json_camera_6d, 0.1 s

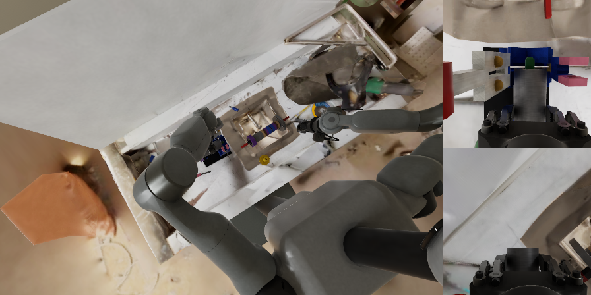R 452 -98 1078, 4 2 100, -98 -18 4, 48. L -57 8 976, 5 34 94, 48 82 -32, 48. Camera 1069, 0 -18 -98
{"right": {"position": [0.452, -0.098, 1.078], "rotation": [-0.182, 0.983, -0.009, -0.983, -0.181, 0.039], "gripper": 0.048}, "left": {"position": [-0.057, 0.008, 0.976], "rotation": [0.874, -0.470, 0.122, 0.482, 0.816, -0.319], "gripper": 0.048}}

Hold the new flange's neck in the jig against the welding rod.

{"right": {"position": [0.452, -0.098, 1.078], "rotation": [-0.182, 0.983, -0.008, -0.983, -0.182, 0.039], "gripper": 0.062}, "left": {"position": [-0.052, 0.005, 0.976], "rotation": [0.876, -0.470, 0.109, 0.479, 0.817, -0.320], "gripper": 0.037}}
